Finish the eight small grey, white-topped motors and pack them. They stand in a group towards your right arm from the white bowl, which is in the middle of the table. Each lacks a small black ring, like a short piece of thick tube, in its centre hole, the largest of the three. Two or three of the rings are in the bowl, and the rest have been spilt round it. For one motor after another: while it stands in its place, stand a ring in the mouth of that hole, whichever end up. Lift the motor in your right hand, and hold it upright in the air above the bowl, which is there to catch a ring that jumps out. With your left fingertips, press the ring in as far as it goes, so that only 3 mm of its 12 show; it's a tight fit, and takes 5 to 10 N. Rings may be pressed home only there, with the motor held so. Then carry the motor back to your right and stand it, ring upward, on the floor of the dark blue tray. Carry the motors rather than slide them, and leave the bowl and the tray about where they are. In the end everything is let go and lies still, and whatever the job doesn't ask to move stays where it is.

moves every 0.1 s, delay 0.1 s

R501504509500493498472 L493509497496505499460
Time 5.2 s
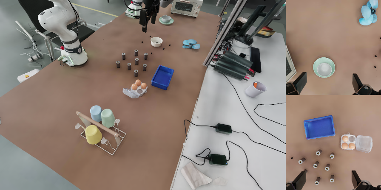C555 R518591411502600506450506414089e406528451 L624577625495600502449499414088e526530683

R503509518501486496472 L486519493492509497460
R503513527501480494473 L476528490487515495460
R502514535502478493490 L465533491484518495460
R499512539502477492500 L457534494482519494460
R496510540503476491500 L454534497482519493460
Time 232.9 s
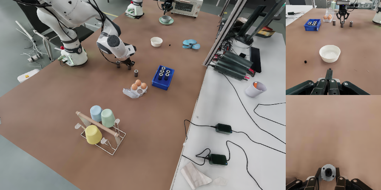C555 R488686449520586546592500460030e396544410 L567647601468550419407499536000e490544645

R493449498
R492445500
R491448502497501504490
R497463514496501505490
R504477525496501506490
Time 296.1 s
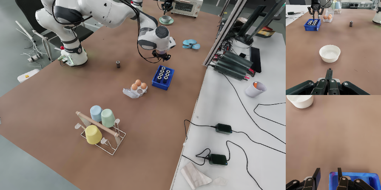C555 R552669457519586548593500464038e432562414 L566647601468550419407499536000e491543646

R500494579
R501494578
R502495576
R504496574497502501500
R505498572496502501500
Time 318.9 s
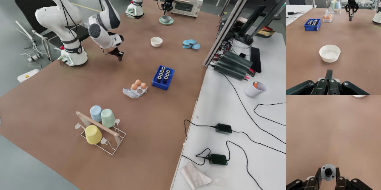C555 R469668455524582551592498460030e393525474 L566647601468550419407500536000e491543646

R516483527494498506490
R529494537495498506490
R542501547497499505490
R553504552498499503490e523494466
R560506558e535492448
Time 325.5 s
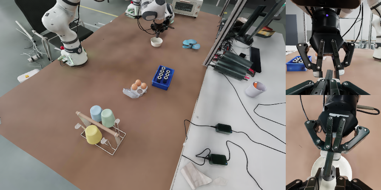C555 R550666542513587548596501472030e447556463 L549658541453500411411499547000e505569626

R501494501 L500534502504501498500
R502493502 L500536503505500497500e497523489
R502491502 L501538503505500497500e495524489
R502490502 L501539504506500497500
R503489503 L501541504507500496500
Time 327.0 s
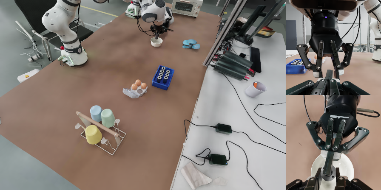C555 R549669541512587548596502472030e448558463 L548661541453494412412501547000e506576624

R504481504 L502540506510499496500
R504482504 L502540506510500496500
R504482504 L501540506510500496500
R504482504 L501540506510500496500
R504482504 L501540506510500496500
R504482504 L501543506510500496500
R503482504 L501546506510500496500
R502483504 L500550506511500496500
R502485504 L500553506511500495500
R501487504 L499555505512500495500
R501487504 L499555505512500495500e490525490
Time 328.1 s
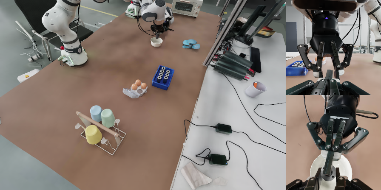C555 R550668541513587548596501472030e447557463 L549660541453492412412501547000e506576624

R501487504 L499555505512500495500
R501487504 L499555506513500495500
R501488504 L499555506513500495500
R500488504 L498556506514500495500
R500489504 L498557506514500495500
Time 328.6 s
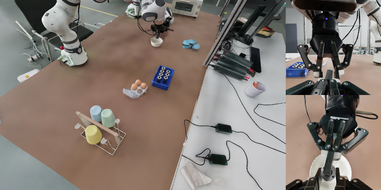C555 R550667541513587548596500472030e447557463 L549659541453490412412502547000e506576623

R500490504 L498558506514500495500
R499491504 L497558506514500495500
R499491504 L497559506514500495500
R499491504 L497547506514500495500
R499491504 L497536506515500495500
R499491504 L497525506515500495500
R498493504 L496516506515500495500
R497497505 L495509507515499496500
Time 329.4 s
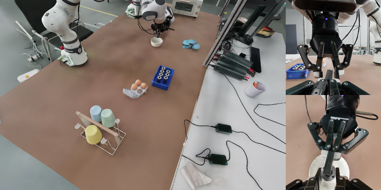C555 R551664541515587548596499472030e446556463 L550657541452491413412503547000e505576624

R495503504 L493503507514499497500
R494508503 L493497507514498498500
R493513501501501503490 L493490508514498498500
R493518487500501504490 L496488518516497497500
R493522471500502505490 L500486529517497497500
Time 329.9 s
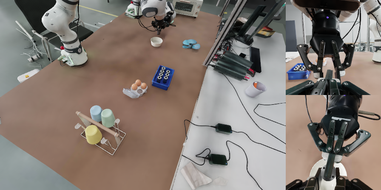C555 R552658543517586549596496473030e445554463 L551650542452498412412504548000e501569626

R494527447499502505490 L507490549519495496500e483451530
R493531425499502505490 L512494567520494496500e487450534
R490535407498501506490 L516494579519493496500
R486537398498501507490 L516492584518492496500
R484538397499501507490 L513493580517493496500
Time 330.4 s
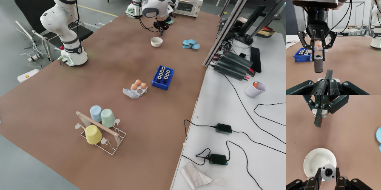C555 R556654526520585549595494470030e442551456 L557648560456521413411502545000e496559632

R484536399499502507490 L510495575515493496500
R483535401499502507490 L506497566514494496500e489467531
R483534403500501507490 L505498559513495497500e490471528
R484533405500501507490e495509462 L503498551511496497500
R485533405501501506490 L503497546509497498500
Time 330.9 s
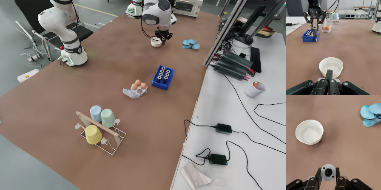C555 R557654490521586547595495468030e436548444 L565648586465541416408501539000e491551638

R487533405501501506490 L501497539507497498500
R489533405501501506490 L501498533506498498500
R491533405501501506490 L498499526505498499500
R493535405501501506490 L497500521504499499500
R495538406502501506490 L495501515504500499500
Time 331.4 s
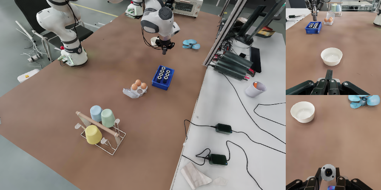C555 R556651456522586546593495465030e432548433 L568646598469548418407500536000e490549640

R496542408502500506490 L494501511
R498545413502500506490 L494501508
R498549417502500506490 L494501507
R497551424501500506490 L494501507
R496553430501500507490 L495501507
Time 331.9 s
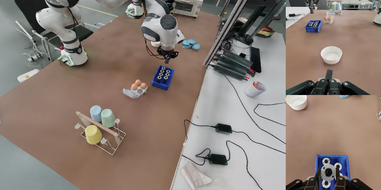C555 R557647426524586546592494462030e431552425 L568646599469549418407501536000e490549641

R495559439501499507490 L495501508
R494565446501499507490 L495501508
R492573461501499507490 L495501508
R490579473500499507490 L495501507
R488578483500498508490 L495501507
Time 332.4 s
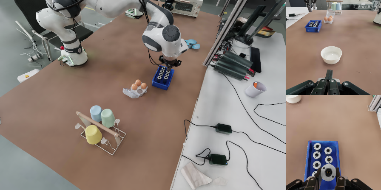C555 R559650409525585546592494461030e433559419 L568647599469549419407501536000e489549641

R488574487499498508490 L495500505
R488566487499498507490 L495500504
R489561487498498507490 L496499504
R488558487498499507490 L496498503
R488558488498499507490 L497497501
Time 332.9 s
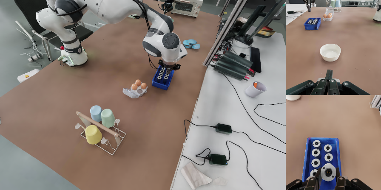C555 R559655408524585548592495461030e435563417 L567647601469551420407500537000e488548641

R488558488498499507490 L498497500
R487558488498499507490 L499497500
R487558488498499507490 L499497500
R487558488498499507490 L499497499
R487558488498499507490 L499497499
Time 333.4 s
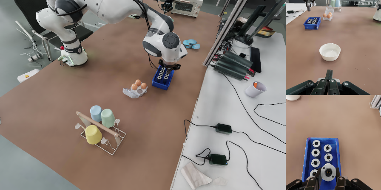C555 R559655408524585547592495461030e435563417 L567647601469552420407500536000e488548641

R487558488498499507490 L499497499
R490554491500499506490 L499497499
R493545496501500505490 L499497500
R496532500502500503490 L499498500
R496522502 L499498500
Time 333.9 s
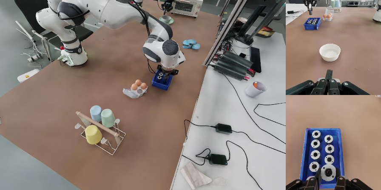C555 R557664405521587545592498462030e437567416 L567647601469551420407500536000e488547642

R495518502
R494517503
R493518503501499503490
R493519504501499503490
R492519504502499503490
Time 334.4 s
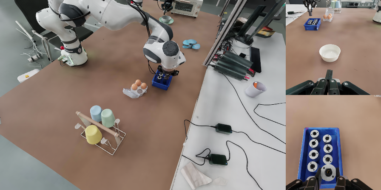C555 R558664404521587545592497462030e437568416 L566647601469551420407500536000e489547643

R492519504502499503490
R492519503502499503490
R492519503502499503490
R492520504502499503490
R491520504502499503490
R491520504502499503490
R491520504502499503490
R491520504502499503490
R491520504502499503490
R492518504502499503490
R494513503
R496506502
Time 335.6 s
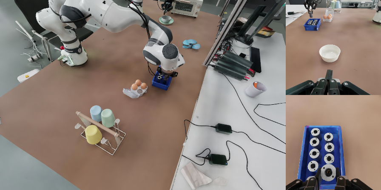C555 R557668405520586546593499462030e438569415 L566647601469551420407500536000e489546643

R498500501
R498498501
R498498501
R498498501
R498498501
R498498501
R499504500
R499509500
R501519501
R502527502
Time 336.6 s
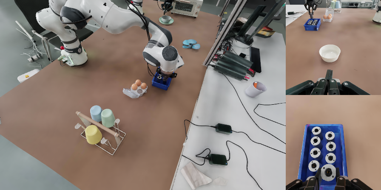C555 R556671405519586547593500463030e438571415 L566647601469551420407500536000e489546643

R504531502
R505531500
R506525498
R506520497
R506515497
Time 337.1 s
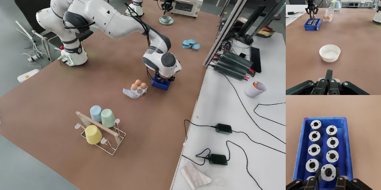C555 R555680407517586547593502463030e440575414 L566647601469551420407500536000e489546643

R506513497
R506512497
R506512497
R506511497
R505509497
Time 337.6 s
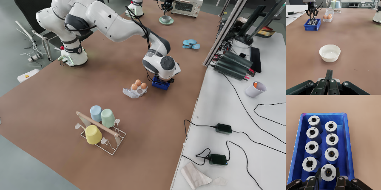C555 R555684406517586547593501463030e441577414 L566647601469551420407500536000e489546643

R504506496
R504504496
R504503496
R504502497
R504502497
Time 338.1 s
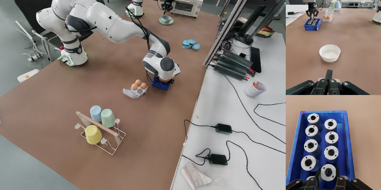C555 R555686406517586547593501463030e441578414 L566647601469551420407500536000e489546643

R504502498
R503502498
R503503498
R503503499
R503503499
R503502499
R503502499
R503502499
R503502499
R503502499
R503502499
R502501499
hold
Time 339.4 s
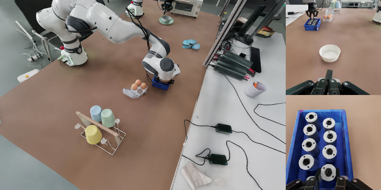C555 R556686405518587547593500463030e441578413 L566647601469551420407500536000e489546643

hold
hold
R501500501500500500514
R501500501500500500508
R501500501500500500508
hold
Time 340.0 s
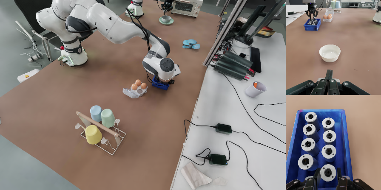C555 R556686405519587547593500463040e441579413 L566647601469551420407500536000e489546643

hold
hold
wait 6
R497490500
R495480500
R494464498500499500500
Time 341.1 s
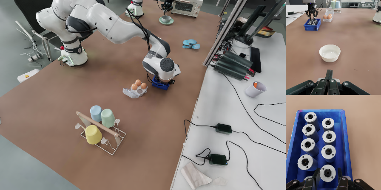C555 R556686405519587547593500463038e441578414 L566647601469551420407500536000e489546643

R492449497500497500500
R485445486501494501500
R480447476501492502500
R475461464501491501500
R473476457501491501500
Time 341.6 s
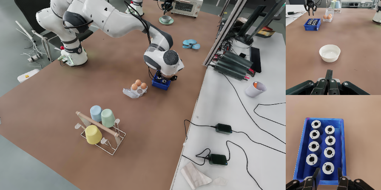C555 R555672400517587547595499468038e439575414 L566647601469551420407500536000e489546643

R474487458501491500500
R477493461501491500500
R483497468502493500500
R487499474502494500500
R491500481501495500500
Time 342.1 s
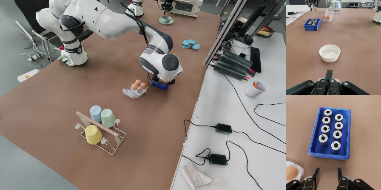C555 R546666384511587548597500477038e437577409 L566647601469551420407500536000e489546643

R493499486501495500500
R495498492501496500500
R497498496
R498498499
R498498501
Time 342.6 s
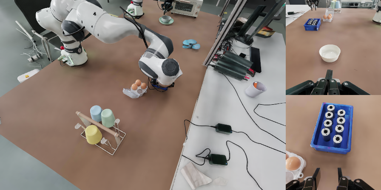C555 R545667380510587549598500479038e438581408 L566647601469551420407500536000e489546643

R498498502
R498498502
R498498502
R498498502
R498498502
R498498502
R498498501
hold
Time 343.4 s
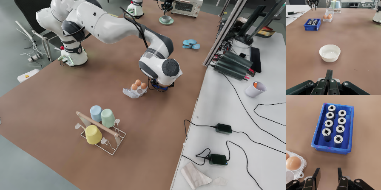C555 R545666381509587549598500481038e438582408 L566647601469551420407500536000e489546643

hold
hold
hold
hold
hold
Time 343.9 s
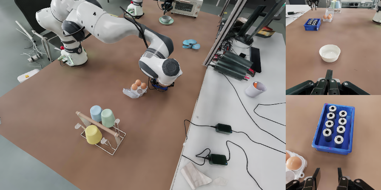C555 R544666381509586549598500481038e438582408 L566647601469551420407500536000e489546643

hold
hold
hold
hold
hold
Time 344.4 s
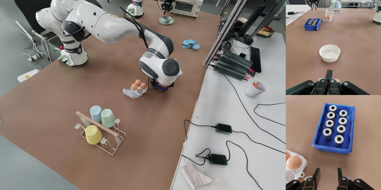C555 R544666380509587549598500481038e438582408 L566647601469551420407500536000e489546643

hold
hold
hold
hold
hold
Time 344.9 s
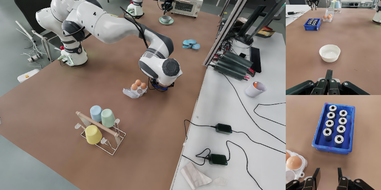C555 R544666380509587549598500481038e438582408 L566647601469551420407500536000e489546643

done
